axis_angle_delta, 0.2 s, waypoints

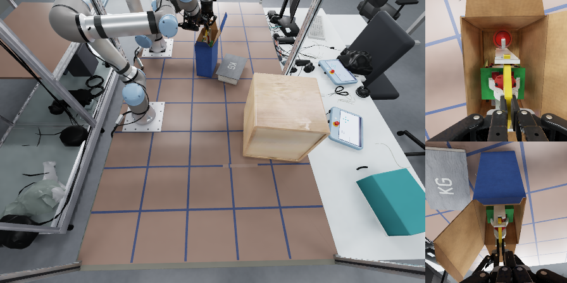R 380 -21 412, 16 62 -77, -97 25 0, 0. L 428 121 310, 1 -1 -100, 97 -26 1, 8. Camera 421 -1124 993, 3 49 -87, 100 -3 2

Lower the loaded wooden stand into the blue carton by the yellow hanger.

right position: 0.0 0.0 0.0; rotation: -0.81 0.55 -0.21 0.1
left position: 0.1 0.0 -2.1; rotation: -0.01 0.99 -0.13 0.2; gripper: 0.0
